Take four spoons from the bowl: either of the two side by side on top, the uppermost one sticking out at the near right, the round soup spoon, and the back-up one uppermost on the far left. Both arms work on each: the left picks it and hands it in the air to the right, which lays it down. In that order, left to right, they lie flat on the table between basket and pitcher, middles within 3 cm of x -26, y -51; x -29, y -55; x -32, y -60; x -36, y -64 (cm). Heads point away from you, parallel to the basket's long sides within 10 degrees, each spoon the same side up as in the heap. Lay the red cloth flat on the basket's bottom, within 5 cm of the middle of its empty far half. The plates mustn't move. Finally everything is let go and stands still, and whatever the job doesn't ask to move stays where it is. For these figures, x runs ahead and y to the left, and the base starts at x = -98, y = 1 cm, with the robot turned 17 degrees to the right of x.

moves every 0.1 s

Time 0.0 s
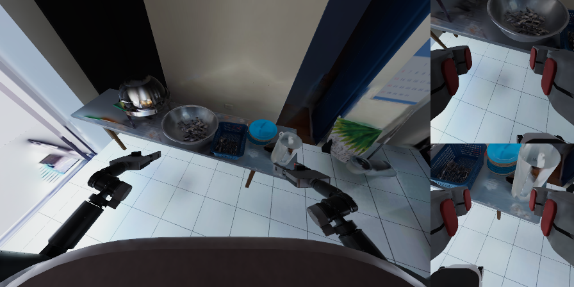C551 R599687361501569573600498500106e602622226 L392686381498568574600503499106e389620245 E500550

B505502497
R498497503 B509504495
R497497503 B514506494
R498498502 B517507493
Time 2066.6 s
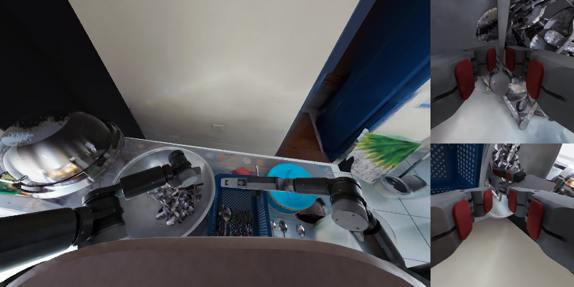C550 R511660322427562530432429480032e609624242 L467716335504600509402505481023e426599281 E500550

hold
hold
R500501500500500500505
hold
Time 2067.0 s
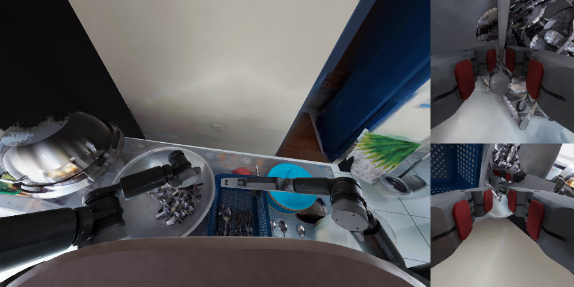C550 R511660322427562530432429480032e609624242 L467716335504600509402505481023e426599281 E500550

hold
hold
hold
hold
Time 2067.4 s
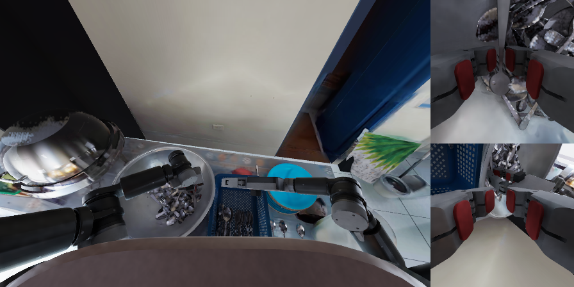C550 R511660322427562530432429480028e609624242 L467716335504600509402505481023e426599281 E500550

hold
hold
hold
hold
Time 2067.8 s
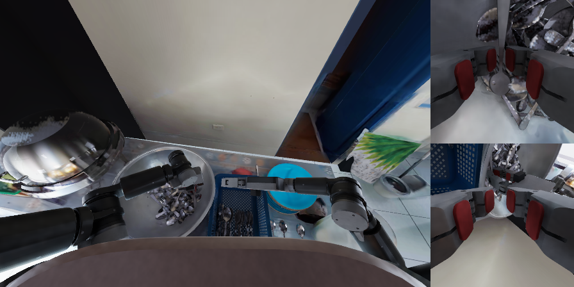C550 R511660322427562530432429480030e609624242 L467716335504600509402505481023e426599281 E500550

R500501500500500500505
hold
hold
R500501500500500500505
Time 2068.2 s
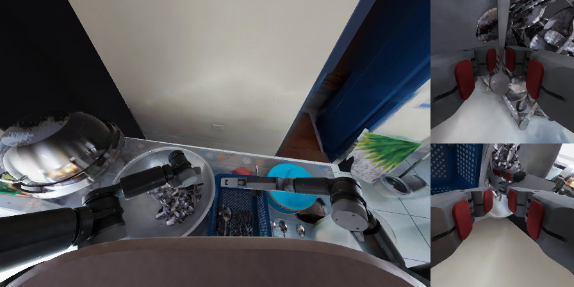C550 R511660322427562530432429480033e609624242 L467716335504600509402505481023e426599281 E500550

R500500499
hold
hold
hold
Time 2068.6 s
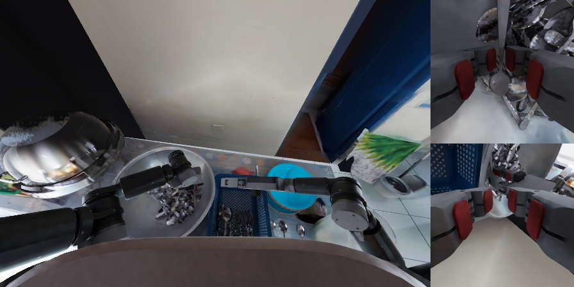C550 R511660322427562530432429480030e609624242 L467716335504600509402505481023e426599281 E500550

hold
hold
R500501500500500500505
hold
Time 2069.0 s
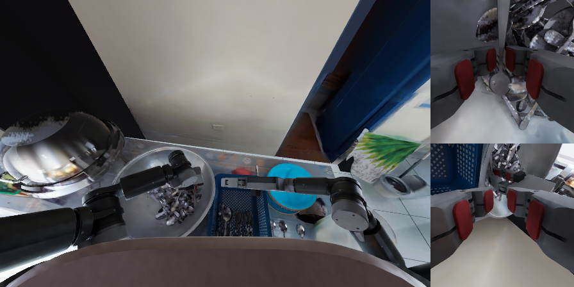C550 R511660322427561530432429480028e609624242 L467716335504600509402505481023e426599281 E500550

hold
R500501500500500500506
hold
hold
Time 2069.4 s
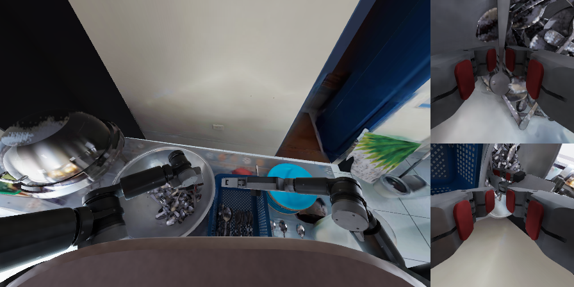C550 R511660322427561530432429480027e609624242 L467716335504600509402505481023e426599281 E500550

hold
R500501500500500500505
hold
hold
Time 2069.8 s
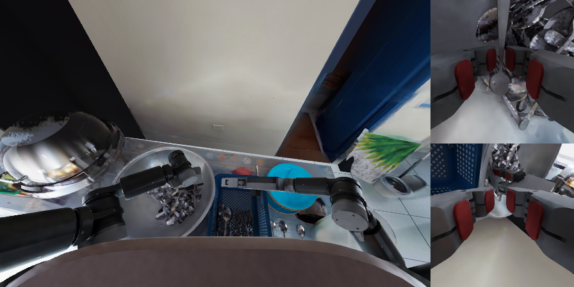C550 R511660322427561530432429480030e609625242 L467716335504600509402505481023e426599281 E500550

R500500500500500500506
hold
hold
R500501500500500500506
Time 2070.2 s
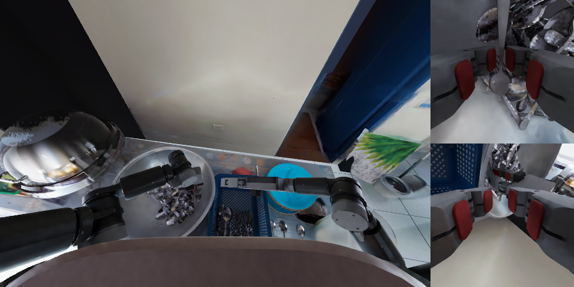C550 R511660322427561530432429480033e609625242 L467716335504600509402505481023e426599281 E500550

hold
L500501500500502500500
R500500500500500500505 L499501501500503500500
L499501501500502500496
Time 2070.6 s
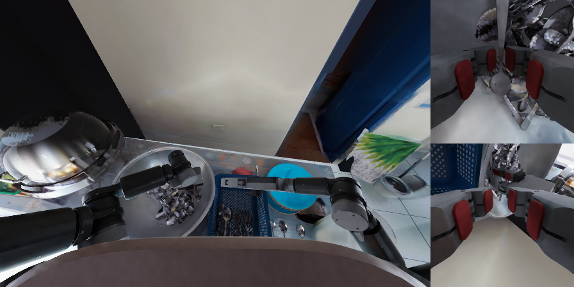C550 R511660322427561530432429480032e609625242 L467716335504600508402505483022e425599281 E500550

hold
R500501500500500500505 L500501500
L500502500
L500502500500500500496
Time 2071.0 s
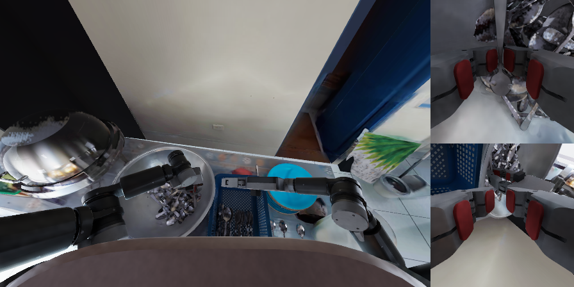C550 R511660322427561530432429480028e609625242 L466716335504600508402505484015e425599281 E500550

hold
hold
L500502500
L500502500
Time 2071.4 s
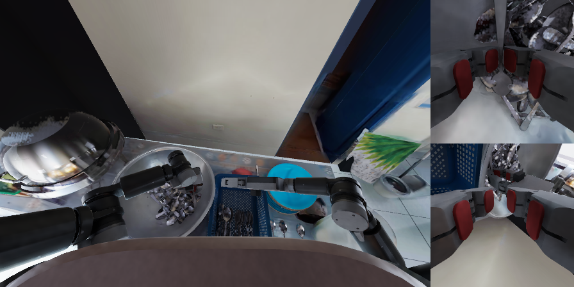C550 R511660322427561530432429480031e609625242 L466717335504600508402505483011e425599281 E500550

R500501500500500500505
hold
L501502500
R500500500500500500506
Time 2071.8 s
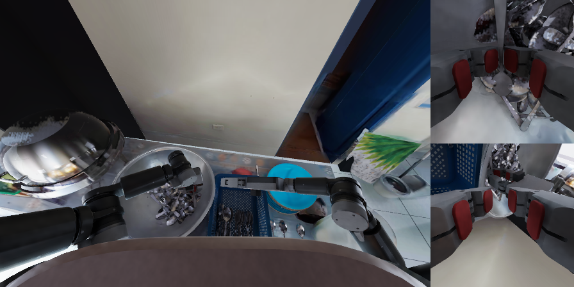C550 R511660322427561530432429480032e609625242 L466717335504600508402505483011e426599281 E500550

hold
hold
R500501500500500500506
hold
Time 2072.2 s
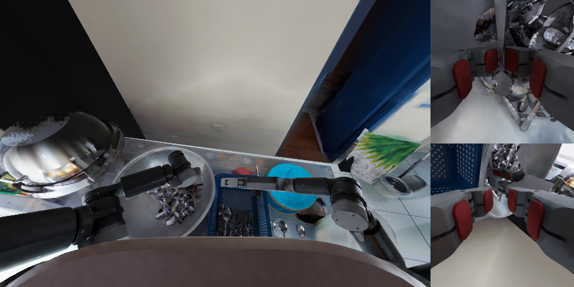C550 R511660322427561530432429480028e609625242 L466717335504600508402505483011e426598281 E500550

hold
R500500500500500500505
hold
hold
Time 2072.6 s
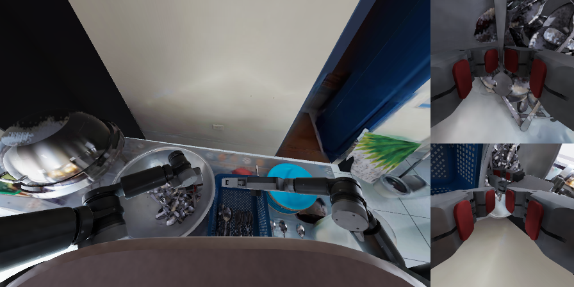C550 R511660322427561530432429480028e609625242 L466717335504600508402505483011e426598281 E500550

R500501500500500500505
hold
hold
hold
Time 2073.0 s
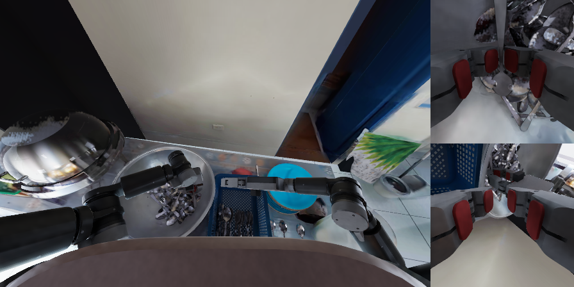C550 R511660322427561530432429480032e609625242 L466717335504600508402505483011e426598281 E500550

hold
hold
hold
R500501500500500500507
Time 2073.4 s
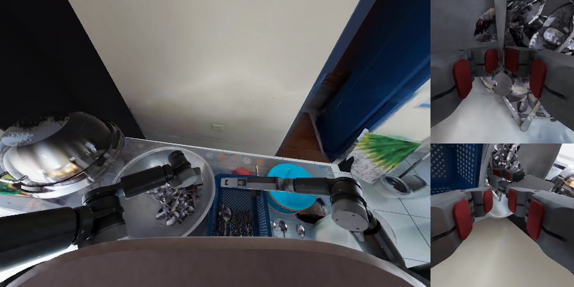C550 R511660322427561530432429480032e609625242 L466717335504600508402505483011e426598281 E500550

hold
hold
R500500500500500500507
hold
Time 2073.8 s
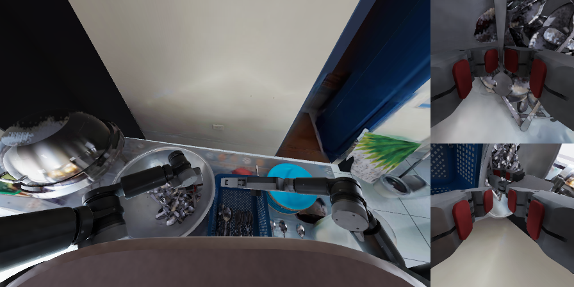C550 R511660322427561530432429480032e609625242 L466717335504600508402505483011e426598281 E500550

hold
hold
hold
hold
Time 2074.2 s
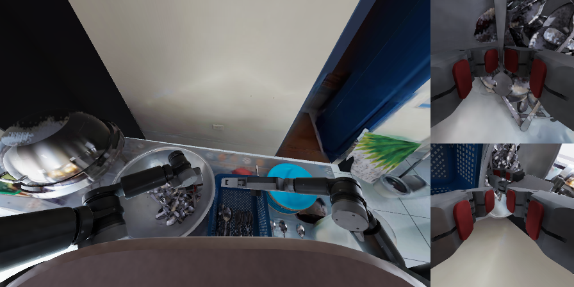C550 R511660322427561530432429480028e609625242 L466717335504600508402505483011e426598281 E500550

hold
R500501500500500500505
hold
hold
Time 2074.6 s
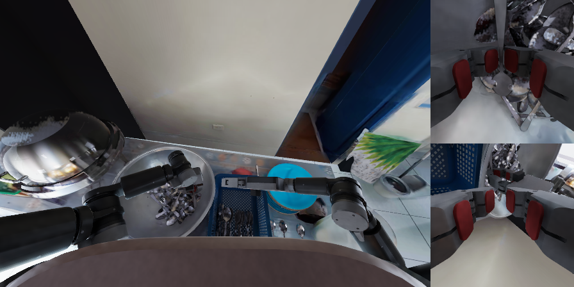C550 R511660322427561530432429480026e609625242 L466717335504600508402505483011e426598281 E500550

R500501500500500500506
hold
hold
R500500500500500500505
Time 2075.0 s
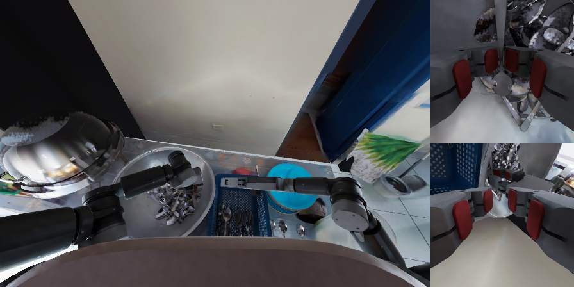C550 R511660322427561530432429480032e609625242 L466717335504600508402505483011e426598281 E500550

hold
hold
hold
R500501500500500500506
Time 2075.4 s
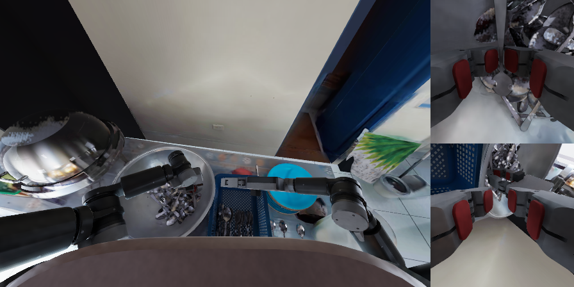C550 R511660322427561530432429480031e609625242 L466717335504600508402505483011e426598281 E500550

hold
hold
R500500500500500500506
hold
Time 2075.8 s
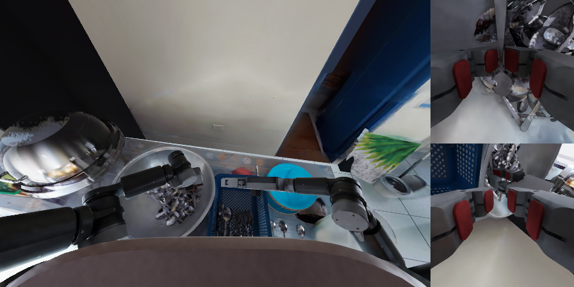C550 R511660322427561530432429480027e609625242 L466717335504600508402505483011e426598281 E500550

hold
R500501500500500500507
hold
hold
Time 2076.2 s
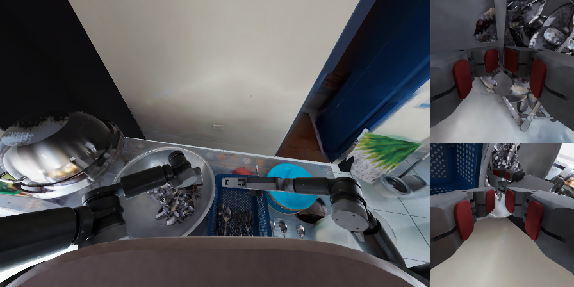C550 R511660322427561530432429480024e609625242 L466717335504600508402505483011e426598281 E500550

R500501500500500500506 L500500500
hold
L499500500
R500500500500500500506 L500499500
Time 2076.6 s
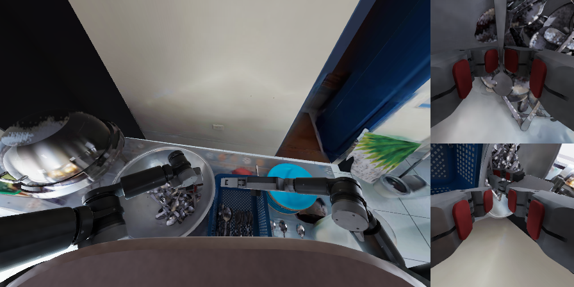C550 R511660322427561530432429480032e609625242 L466717335504600508402505484011e426599281 E500550

L501498499
L500498499
R500501500500500500505 L500498499
L500498498
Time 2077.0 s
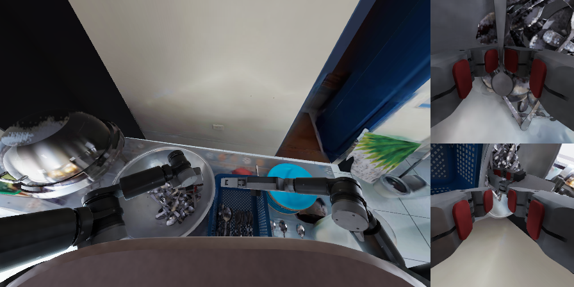C550 R511660322427561530432429480032e609625242 L467716334504600508402505484011e425599280 E500550

L501495498
L501493498
R500501500500500500505 L501492498
L500493498
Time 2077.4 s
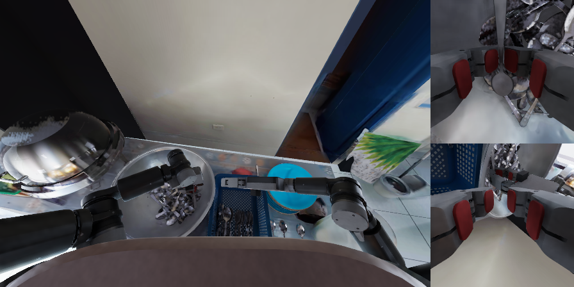C550 R511660322427561530432429480027e609625242 L467713333504600508402505484011e424601280 E500550

L500497499
R500500500500500500506
hold
hold
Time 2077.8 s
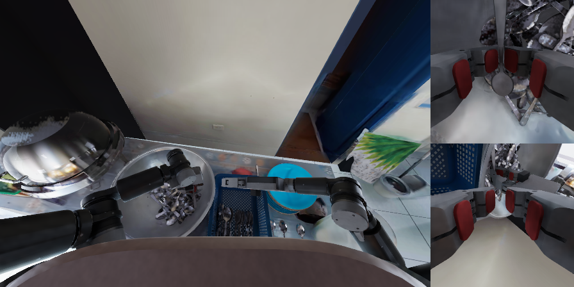C550 R511660322427561530432429480028e609625242 L467712333504600508402505484011e424601279 E500550

R500501500500500500505
hold
hold
hold
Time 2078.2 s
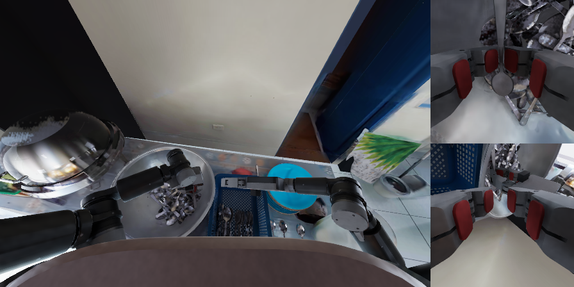C550 R511660322427561530432429480031e609625242 L467712333504600508402505484011e424601279 E500550

hold
hold
hold
R500500500500500500506
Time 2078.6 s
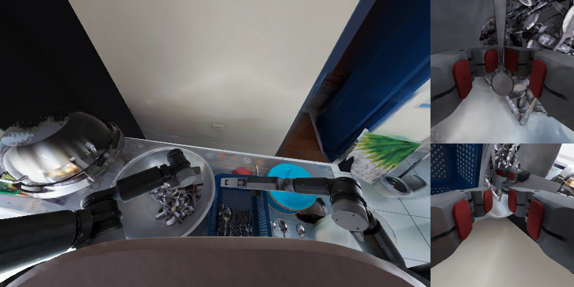C550 R511660322427561530432429480033e609625242 L467712333504600508402505483011e424601279 E500550

hold
hold
R500501500500500500506
hold
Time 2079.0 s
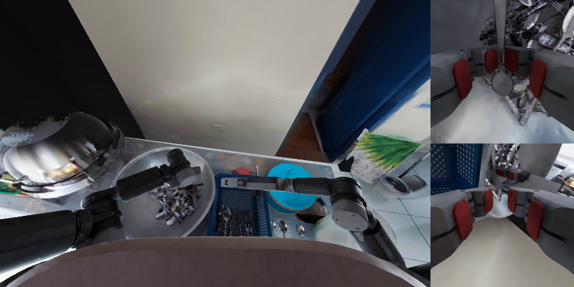C550 R511660322427561530432429480032e609625242 L467712333504600508402505483011e424601279 E500550

hold
R500500500500500500506
hold
hold
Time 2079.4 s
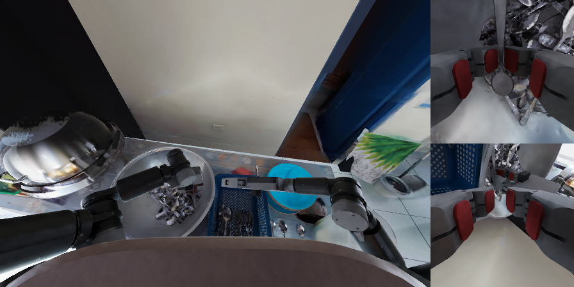C550 R511660322427562530432429480028e609625242 L467712333504600508402505483011e424601279 E500550

hold
hold
hold
hold
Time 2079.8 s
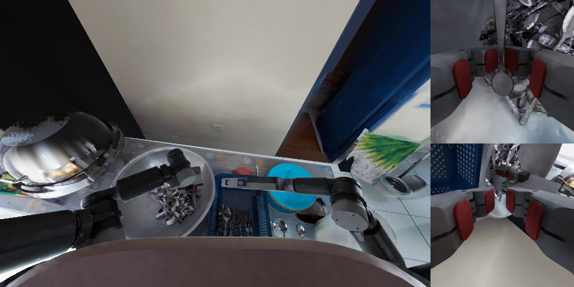C550 R511660322427562530432429480029e609625242 L467712333504600508402505483011e424601279 E500550

R500501500500500500506
hold
hold
R500501500500500500506
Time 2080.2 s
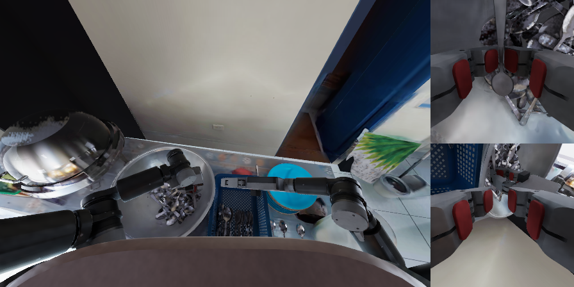C550 R511660322427562530432429480032e609625242 L467712333504600508402505483011e424601279 E500550

hold
hold
R500501500500500500507
hold
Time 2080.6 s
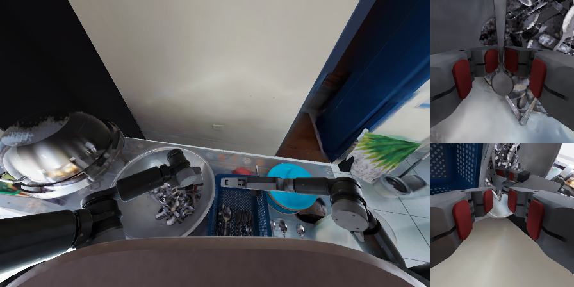C550 R511660322427561530432429480032e609625242 L467712333504600508402505483011e424601279 E500550

hold
R500500500500500500505
hold
hold
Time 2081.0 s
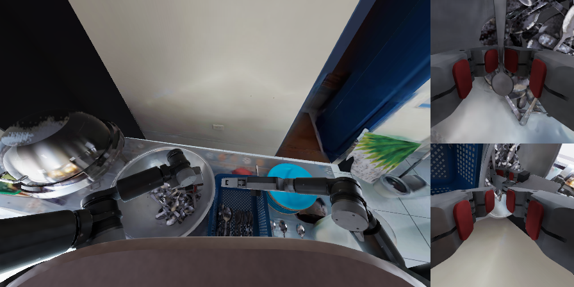C550 R511660322427561530432429480028e609625242 L467712333504600508402505483011e424601279 E500550

hold
hold
hold
hold
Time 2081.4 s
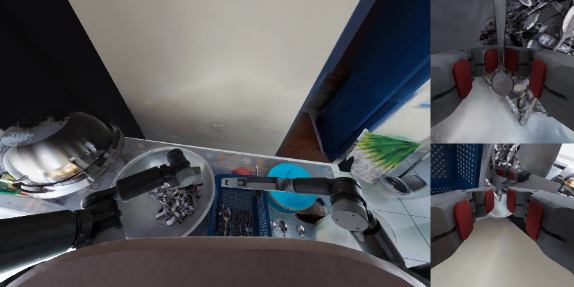C550 R511660322427561530432429480028e609625242 L467712333504600508402505483011e424601279 E500550

R501501500500500500505
hold
hold
R500500500500500500506
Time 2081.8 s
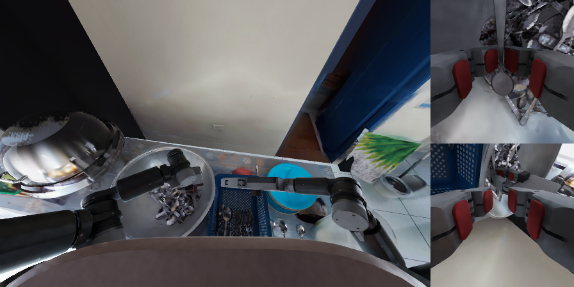C550 R511660322427562530432429480032e609624242 L467712333504600508402505483011e424601279 E500550

hold
hold
R500501500500500500506
hold
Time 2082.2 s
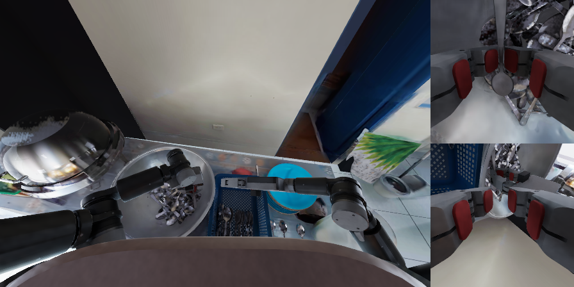C550 R511660322427562530432429480029e609624242 L467712333504600508402505483011e424601279 E500550

hold
hold
hold
hold
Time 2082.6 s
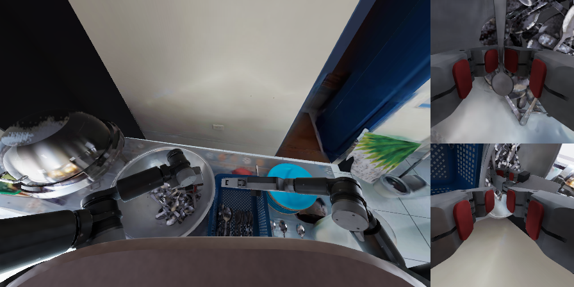C550 R511660322427562530432429480028e609625242 L467712333504600508402505483011e424601279 E500550

hold
R500501500500501500505
hold
hold
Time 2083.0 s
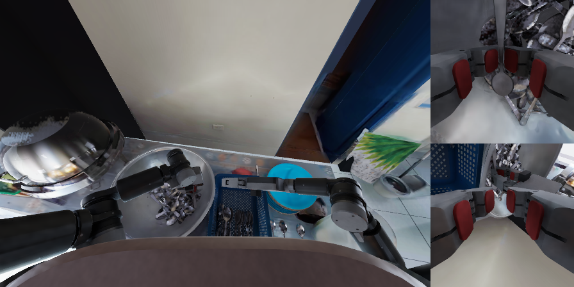C550 R511660322428562531432430481027e609625242 L467712333504600508402505483011e424601279 E500550

hold
hold
hold
R500500501500500500506
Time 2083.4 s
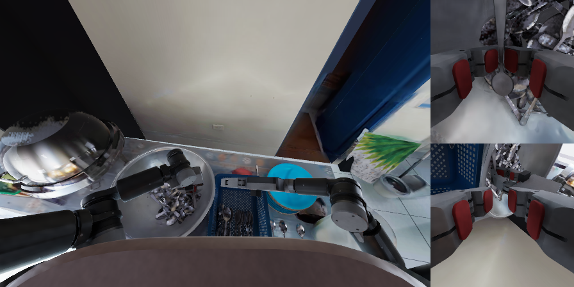C550 R511660322428562531432429481033e609625242 L467712333504600508402505483011e424601279 E500550

hold
hold
hold
hold
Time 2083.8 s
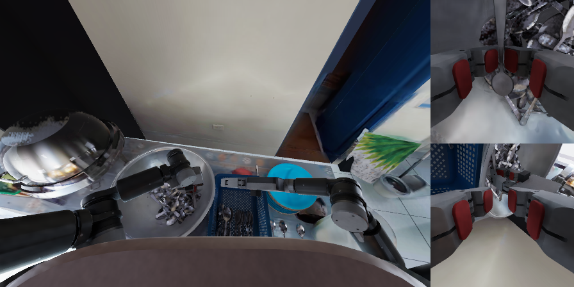C550 R511660322427562531432429481030e609625242 L467712333504600508402505483011e424601279 E500550

hold
hold
hold
hold
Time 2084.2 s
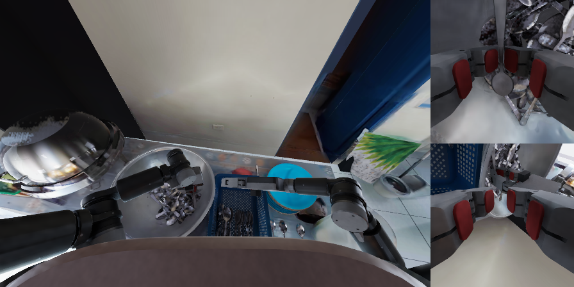C550 R511660322427562531432429480028e609625242 L467712333504600508402505483011e424601279 E500550

L499494501
R500501499500500500505 L498488502
L498487502
L499491502
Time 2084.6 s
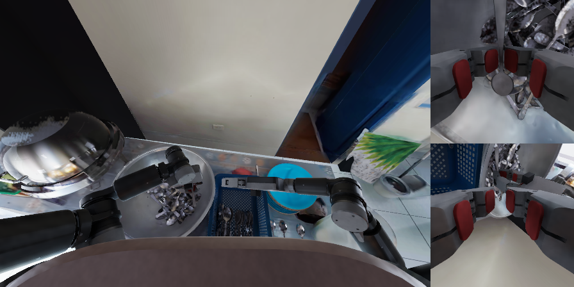C550 R511660322427562531432429480025e609625242 L466708333504600508401505484011e423602280 E500550

R500501500500500500505 L499490502
L499488501500501499500
L499487502
L499492501500500499500
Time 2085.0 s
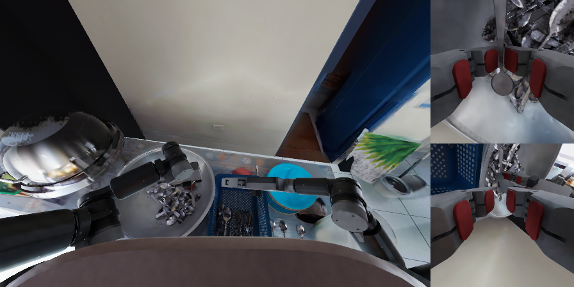C550 R511660322427562531432429480027e609625242 L466703333505600508401506484011e421602280 E500550

R500500500500500500506 L500491501500501495500e485504503
Re505499504 L501489501499502493500e478507502
Re505499504 L499492501500502495500
R501502500500500499505 L501492501500502492500
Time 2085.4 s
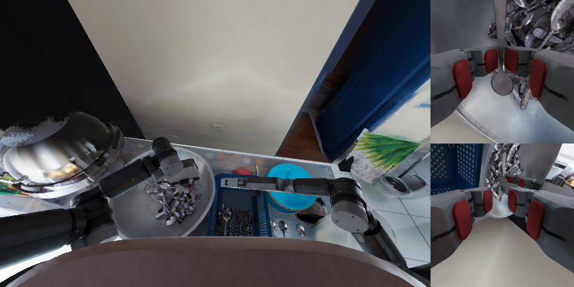C550 R511660322428562531432429481032e610624242 L467698334515599508402515487011e414604280 E500550

L503490500499504487500
L503489500499504485500
L503489500499503485500
L502490500500503486500
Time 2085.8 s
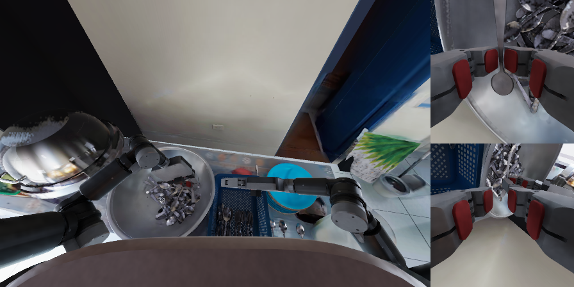C550 R511660322428562531432430481030e610624242 L468693334536593505407536493011e403608278 E500550

L503489500500504486500
L503489501499502486500
R500500500500500500506 L503488503500500486500
R494502500 L502491503500498490500
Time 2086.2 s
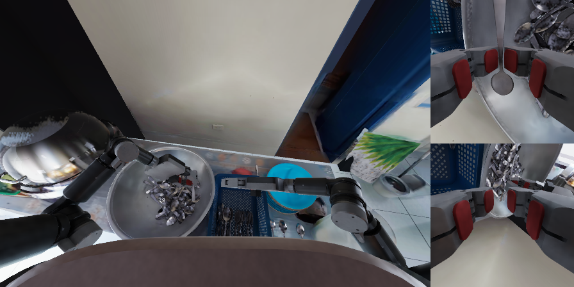C550 R511660322428562531431430481027e610624243 L470688334554584503416554495011e395610275 E500550

R488505500 L500495503500497494500
R486505500500500500507e495501502 L502496503500498495500
R487505500e496501503 L501496502500498495500
R490505499 L501496502500498496500
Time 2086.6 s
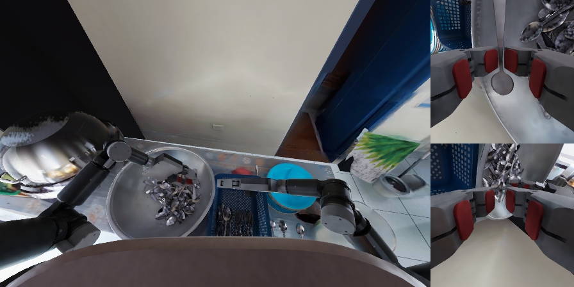C550 R505662322428562531431430481029e607625243 L471686335560580505421560492011e392611272 E500550

R490504499500500500505 L501497502500498496500
R488505500 L502495502501498495500
R486505500 L502495502501497495500
R486505500 L502496503500497495500
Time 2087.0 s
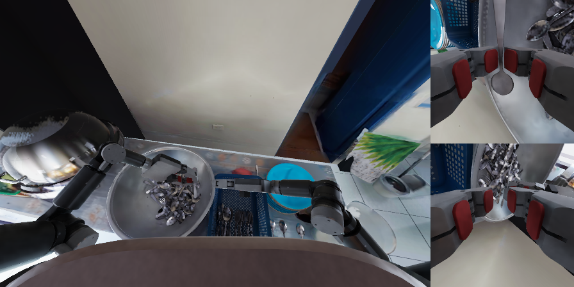C550 R500664322428562531431430480032e604625243 L472684336565575508425566490011e391613270 E500550

R489504499 L501497502500498496500
R490504499 L501497502500498496500
R490504500 L501497502500497496500
R490504500500500500505 L501497502500497496500
